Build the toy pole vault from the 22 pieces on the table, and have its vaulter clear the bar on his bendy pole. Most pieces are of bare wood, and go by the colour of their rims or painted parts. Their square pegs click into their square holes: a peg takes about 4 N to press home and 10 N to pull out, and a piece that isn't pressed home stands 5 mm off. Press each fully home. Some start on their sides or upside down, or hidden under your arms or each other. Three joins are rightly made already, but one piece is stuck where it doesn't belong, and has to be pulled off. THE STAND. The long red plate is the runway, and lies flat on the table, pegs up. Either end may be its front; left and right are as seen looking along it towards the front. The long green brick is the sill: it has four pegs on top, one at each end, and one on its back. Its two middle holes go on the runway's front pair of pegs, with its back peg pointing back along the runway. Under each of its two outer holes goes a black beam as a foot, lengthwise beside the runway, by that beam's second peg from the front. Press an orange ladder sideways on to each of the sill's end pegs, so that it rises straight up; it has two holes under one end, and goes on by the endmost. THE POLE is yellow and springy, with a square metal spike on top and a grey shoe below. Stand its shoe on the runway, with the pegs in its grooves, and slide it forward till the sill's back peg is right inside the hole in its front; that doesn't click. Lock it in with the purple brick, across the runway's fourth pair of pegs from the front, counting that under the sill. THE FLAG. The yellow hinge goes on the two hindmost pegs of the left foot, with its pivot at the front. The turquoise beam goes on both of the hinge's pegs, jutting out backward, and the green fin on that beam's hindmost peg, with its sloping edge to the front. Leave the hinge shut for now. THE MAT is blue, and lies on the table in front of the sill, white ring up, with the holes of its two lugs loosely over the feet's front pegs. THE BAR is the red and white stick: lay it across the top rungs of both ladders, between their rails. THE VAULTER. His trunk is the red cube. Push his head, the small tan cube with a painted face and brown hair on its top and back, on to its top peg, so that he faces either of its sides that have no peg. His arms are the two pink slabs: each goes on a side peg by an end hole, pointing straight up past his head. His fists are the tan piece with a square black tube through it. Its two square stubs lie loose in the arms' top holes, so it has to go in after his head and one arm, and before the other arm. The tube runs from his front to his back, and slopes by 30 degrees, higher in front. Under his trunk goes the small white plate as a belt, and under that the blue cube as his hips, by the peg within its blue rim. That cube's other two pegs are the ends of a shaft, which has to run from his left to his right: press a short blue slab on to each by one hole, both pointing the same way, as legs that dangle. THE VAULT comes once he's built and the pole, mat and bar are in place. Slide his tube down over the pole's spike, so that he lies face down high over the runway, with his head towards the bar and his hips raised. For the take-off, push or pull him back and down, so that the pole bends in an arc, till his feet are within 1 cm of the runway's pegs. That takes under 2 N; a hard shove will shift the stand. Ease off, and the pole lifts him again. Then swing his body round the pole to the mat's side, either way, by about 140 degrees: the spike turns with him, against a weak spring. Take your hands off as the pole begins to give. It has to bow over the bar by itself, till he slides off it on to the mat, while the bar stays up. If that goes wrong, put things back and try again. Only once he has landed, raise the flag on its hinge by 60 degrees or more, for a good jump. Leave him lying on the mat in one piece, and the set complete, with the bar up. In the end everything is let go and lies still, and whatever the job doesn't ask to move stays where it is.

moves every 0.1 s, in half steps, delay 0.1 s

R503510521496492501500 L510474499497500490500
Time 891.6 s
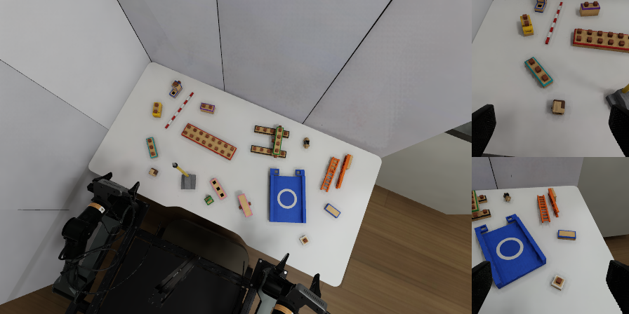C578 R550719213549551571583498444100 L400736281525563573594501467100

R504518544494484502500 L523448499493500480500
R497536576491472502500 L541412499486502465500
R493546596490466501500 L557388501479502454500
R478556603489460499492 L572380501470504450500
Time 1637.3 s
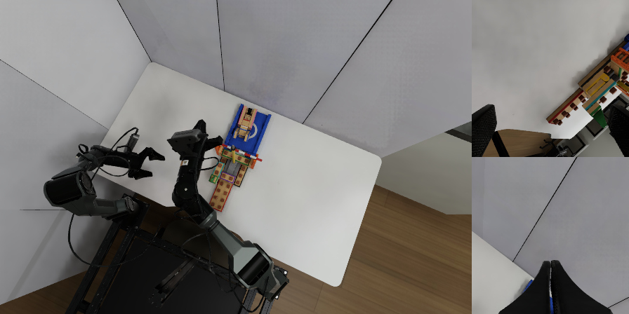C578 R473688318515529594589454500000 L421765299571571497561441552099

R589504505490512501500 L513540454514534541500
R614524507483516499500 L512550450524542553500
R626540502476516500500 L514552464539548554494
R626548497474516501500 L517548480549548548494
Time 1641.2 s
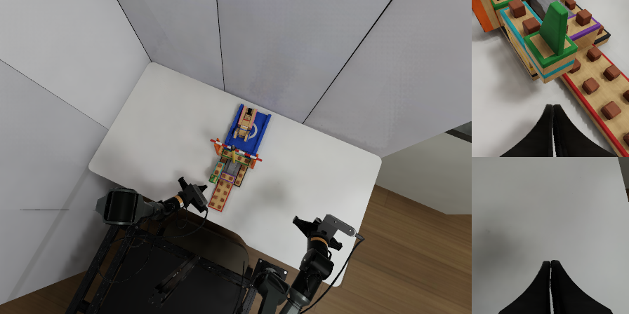C578 R567731247528584546585501447000 L468780278562564545558501418000

L517484504502498490500
L517484504502498490500
L517484504502500490500
L518484503502500490500
L518484503502500490500
L517484504502500490500
L517484504502500490500
L518484503502500490500
L517484501502500490500
L515484503502500490500
L519496510502500493500
L520508517502498496500
L531508524502500493500
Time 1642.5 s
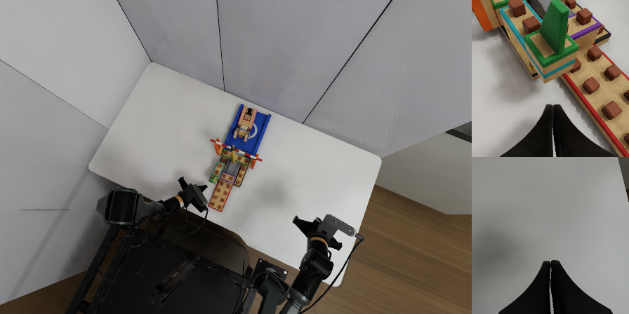C578 R567731247528584546585501447000 L468781279562565545558501418000

L542502524502500487500
L546498523503500485500
L545500519504500486500
L536484514502500487500
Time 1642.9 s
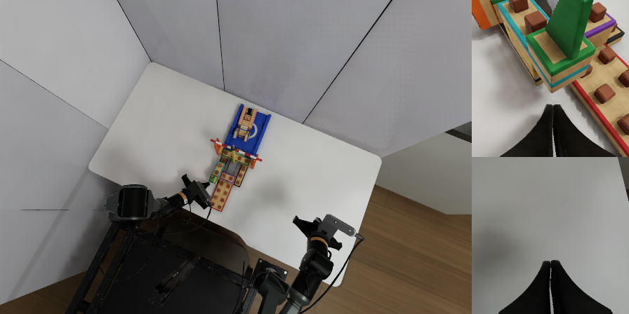C578 R567731247528584546585501447000 L471784282561565545558501419000

L528470508502502490500
L522454505502502490500
L522446505502502490500
L523436512503500492500
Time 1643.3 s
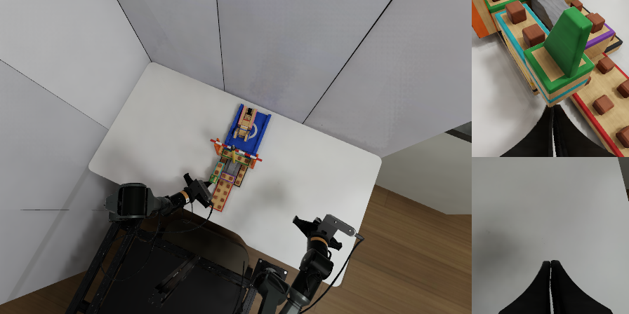C578 R567731247528584546585501447000 L473782283563564545558500418000

L523430517502498493500
L529424528503498492500
L531422536504498489500
L535424544505500488500
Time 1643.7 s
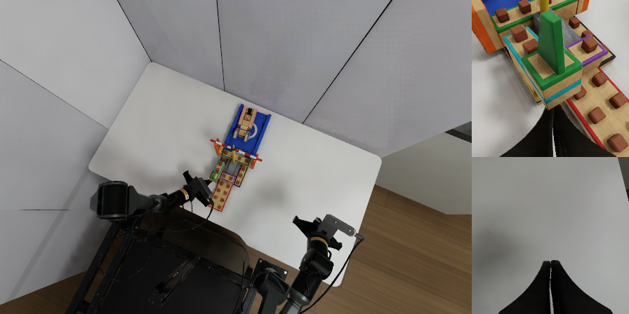C578 R567731247528584546585501447000 L473775284561566544558501418000

L537426550505500488500
L539434554506500489500
L540440555506500489500
L539448551508502491500
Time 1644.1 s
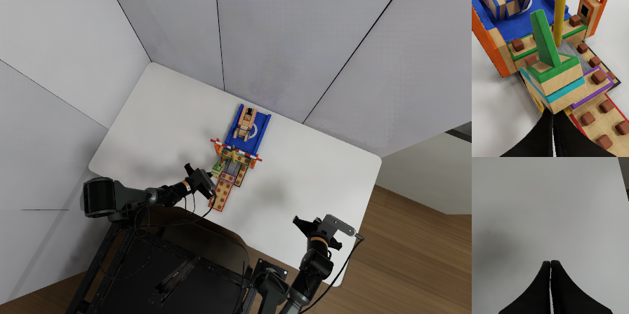C578 R567731247528584546585501447000 L476769291562565544559499419000

L536454548508502491500
L530460532508502491500
L524464522508502491500
L520468514508500491500
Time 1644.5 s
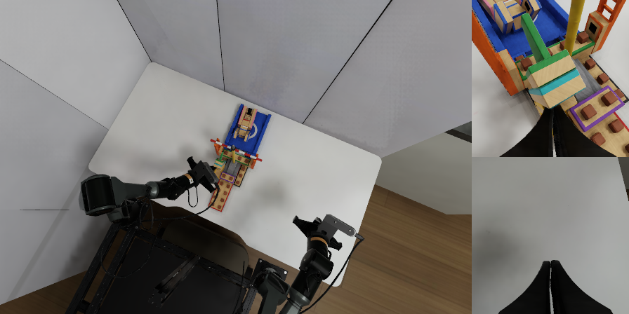C578 R567731247528584546585501447000 L479766297562565544558499419000

L519468513506500489500
L519468513506500489500
L519468513506500489500
L519470513505500490500
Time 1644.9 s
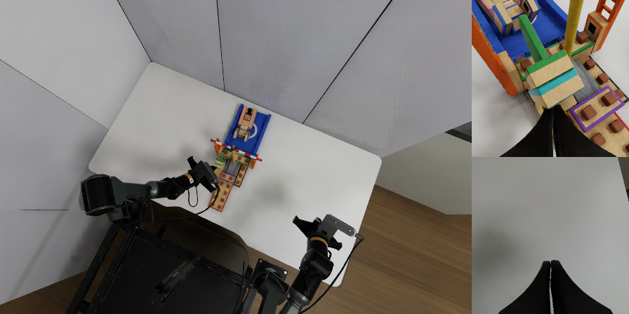C578 R567731247528584546585501447000 L479766297562565544558500418000

L519470513505500490500
L519468513506498489500
L518470511506498489500
L518470511506500489500
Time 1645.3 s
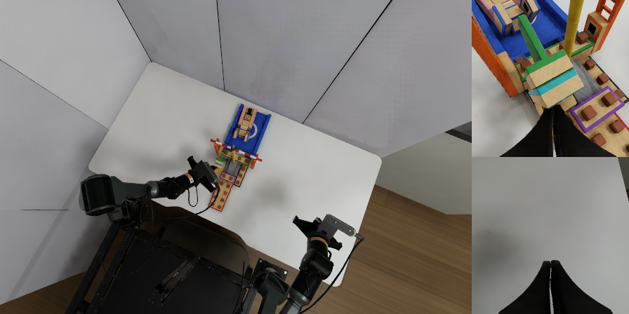C578 R567731247528584546585501447000 L479766297562565544558500418000

L517470514506498489500
L517470514506498489500
L518470511506498489500
L518470511506498489500
L517470514506498489500
L517470514506498489500
L517470514506498489500
L516470513506498489500
L516470513505498490500
L516470513505498490500
L516470513506498489500
L518470511506498489500
L518470511506498489500
L516470513506498489500
L517468517506498489500
L520466520506498489500
L521466521506498489500
L522464523506498489500
L520466520506500489500
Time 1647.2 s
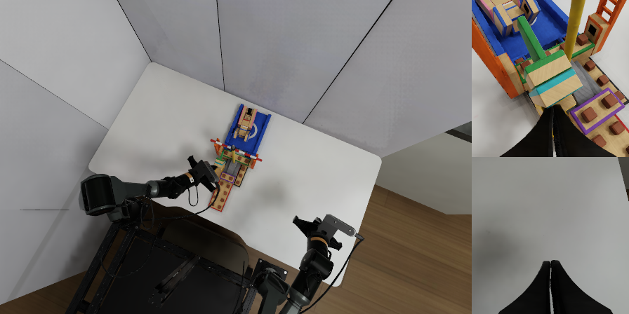C578 R567731247528584546585501447000 L480766297562565544558500418000

L518468518508500491500
L519468516508500491500
L517468514505498490500
L517468514505498490500
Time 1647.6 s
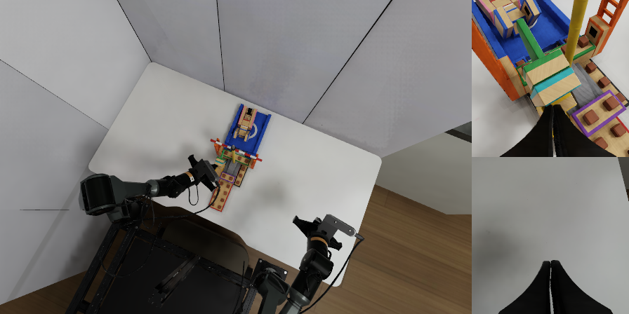C578 R567731247528584546585501447000 L480765298562565543557500418000

L517470514506498489500
L517470514506498489500
L517468514506498489500
L516470515506498489500
L517470514506498489500
L516470515506498489500
L517470514506498489500
L517470514506498489500
L516470515506498489500
L517470514506498489500
L516470513506498489500
L516470513506498489500
L517470514506498489500
L516470515506498489500
L515470514506498489500
L515470514506498489500
L516470513506498489500
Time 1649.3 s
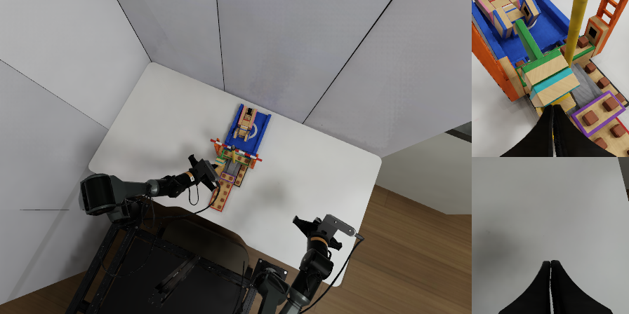C578 R567731247528584546585501447000 L480765298562565543557500418000

L516470513506498489500
L516470513506498489500
L516470515506498489500
L516470515506498489500
L515470514506498492500
L503472495505498490500
L492472475505498490500
L478464453505502485500
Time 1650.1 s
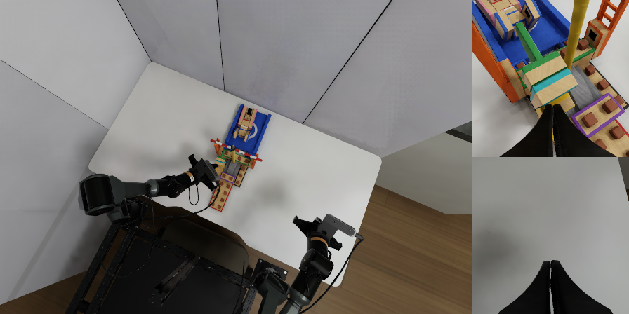C578 R567731247528584546585501447000 L480764298563564544558499418000

L465460438503506482500
L472428443498512467500
L484396453495518454500
L488386465496522453514
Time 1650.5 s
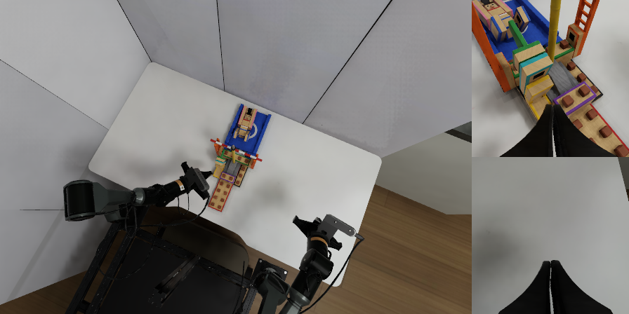C578 R567731247528584546585501447000 L475756288572557541554492416000

L485394471499524459511
L472416477501520470519
L465432480503518479512
L454448489509512489518
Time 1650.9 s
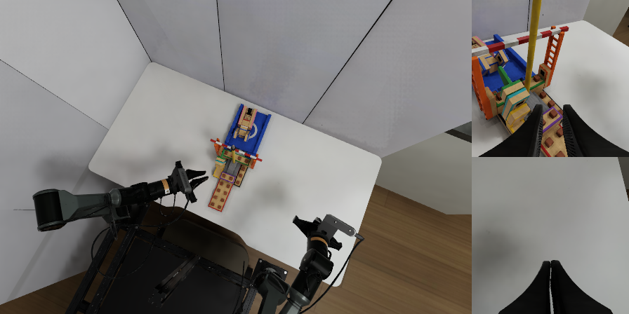C578 R567731247528584546585501447000 L472739284587539531541481411020

L448460498512508495513
L440472510517500501511
L435478516518494506506
L428484530523484509500
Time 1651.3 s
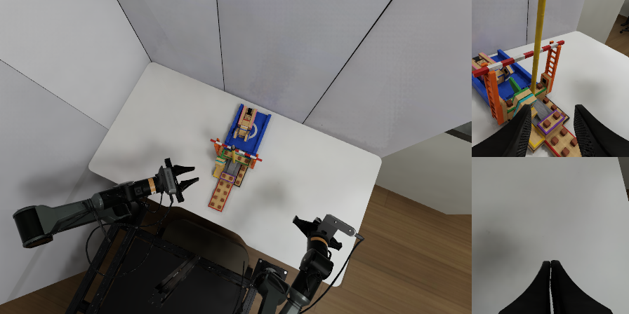C578 R567731247528584546585501447000 L463732285589533532538487408038

L423486540525478510500
L445492529518484508500
L471498515507492505500
L490498503
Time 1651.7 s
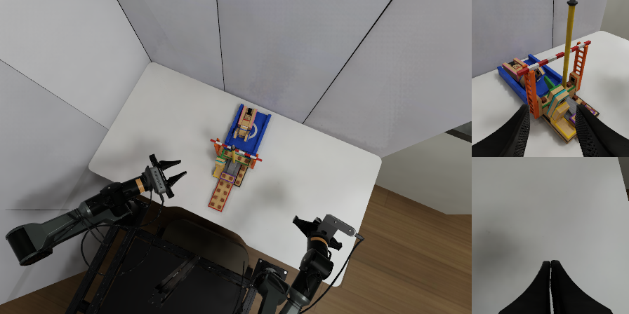C578 R567731247528584546585501447000 L453730291584533544546501411040

hold
L502496496
L503494495
L502494496
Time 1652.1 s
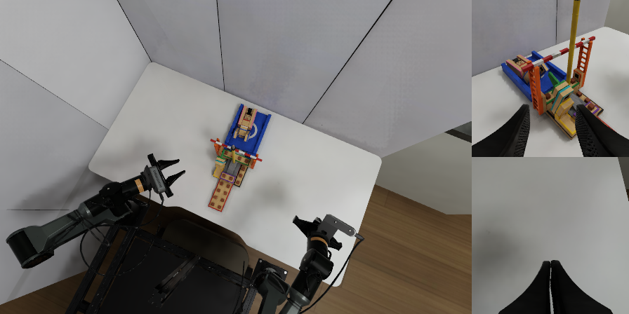C578 R567731247528584546585501447000 L452731291582534545547501412040

L503494497
L502494496
L502494496
L502494496
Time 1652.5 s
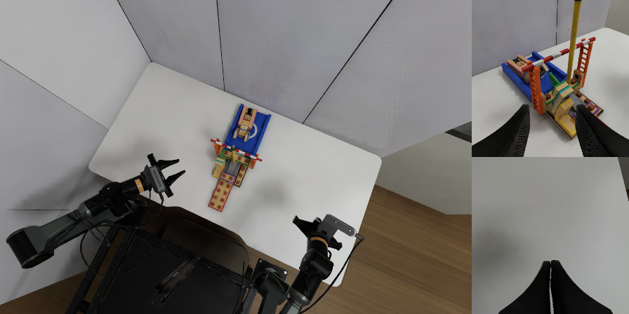C578 R567731247528584546585501447000 L452730292582534545548501412040

L503494495
L502494496
L502494496
L502494496
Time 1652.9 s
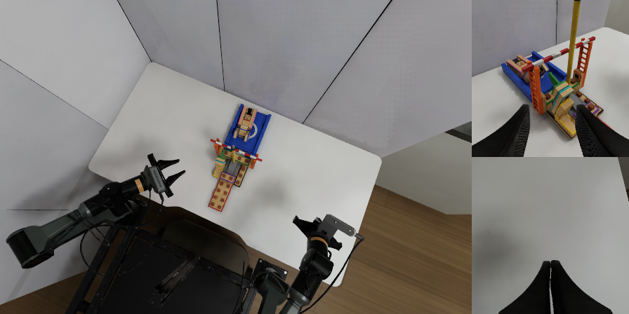C578 R567731247528584546585501447000 L452731291583534545547501412040

L502494496
L503494497
L503494497
L502494496
L502492496
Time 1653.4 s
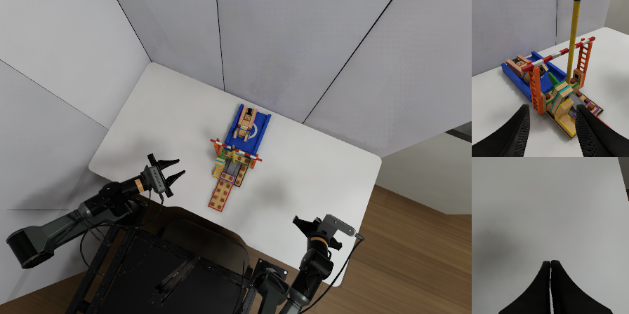C578 R567731247528584546585501447000 L452730291583534545547501412040

L502494496
L502494496
L502494496
L502494496
L502494496
R502500499500500500540 L502494496500502497540
R500500500500500500540 L502494496502502496540
R500500500500500500540 L503494497502500496540
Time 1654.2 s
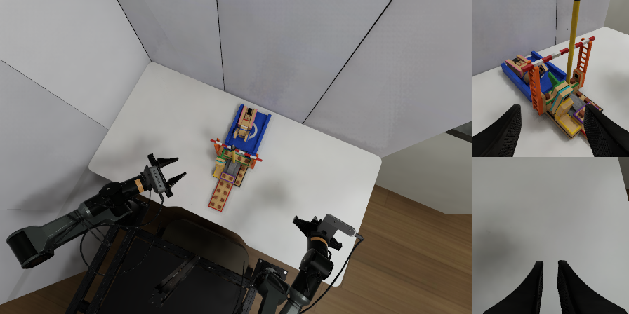C578 R567731247528584546585501447022 L452731291583534545547501412064

R500500500500500500540 L503494497502502496521
R500500500500500500540 L502496496500500497508
R500500500500500500533 L502496496
R500500500498500501516 L502498496
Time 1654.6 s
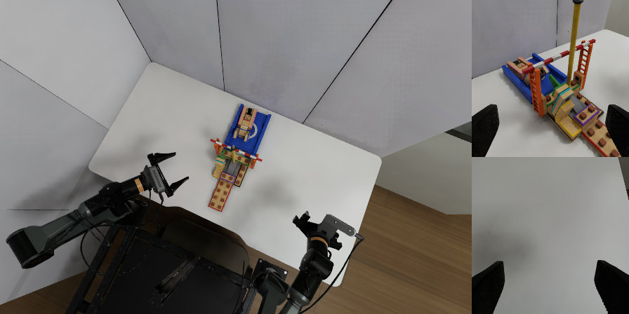C578 R567731247528584546585501447084 L452730292583533545548501412094

R500500500500500500505
L500498497
L500498497
L500498497
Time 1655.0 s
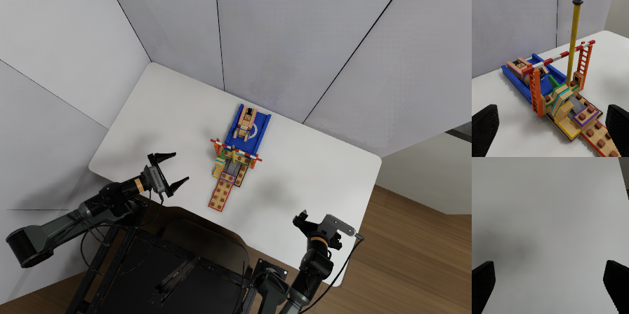C578 R567731247528584546585501447095 L452730292583533545548501412094

L500498497
L500498497
L500498497
L500498497
L499498496
L499498496
hold
L502498496
L502498496
hold
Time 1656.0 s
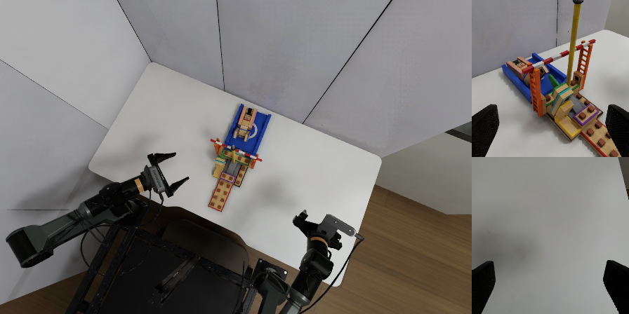C578 R567731247528584546585501447095 L452730292583533545548501412094

hold
hold
hold
hold
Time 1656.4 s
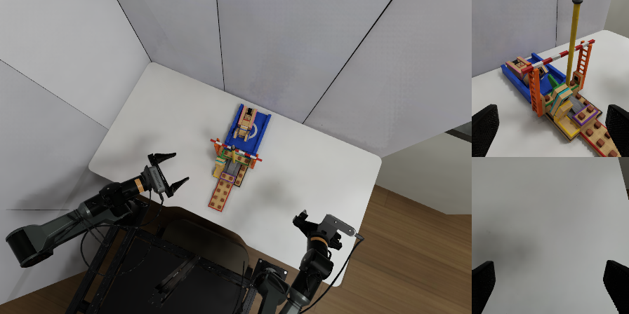C578 R567731247528584546585501447095 L452730291583533545548500412094

hold
hold
hold
hold
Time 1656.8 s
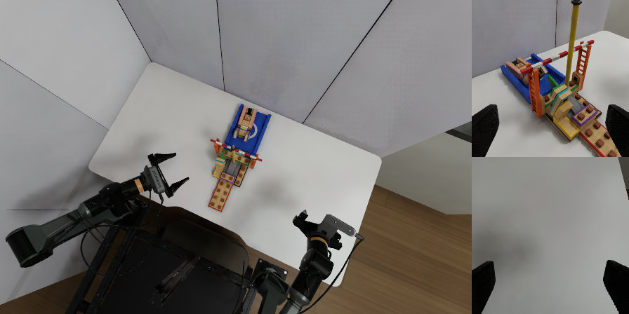C578 R567731247528584546585501447095 L452730291583533545548500412094

hold
hold
hold
hold
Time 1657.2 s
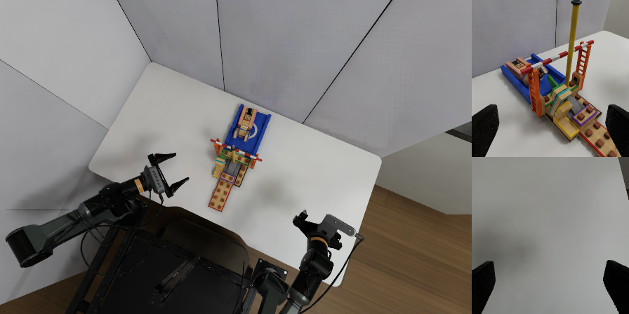C578 R567731247528584546585501447095 L452730291583533545548500412094

hold
hold
hold
hold
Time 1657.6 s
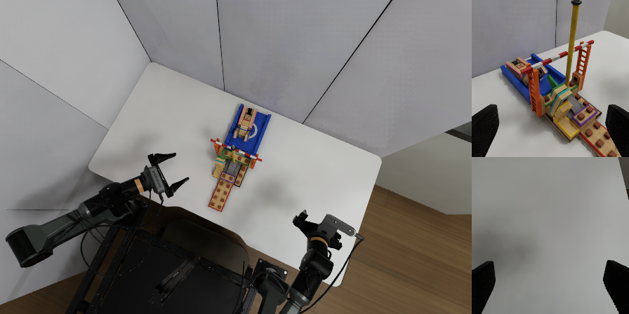C578 R567731247528584546585501447095 L452730291583533545548500412094

done
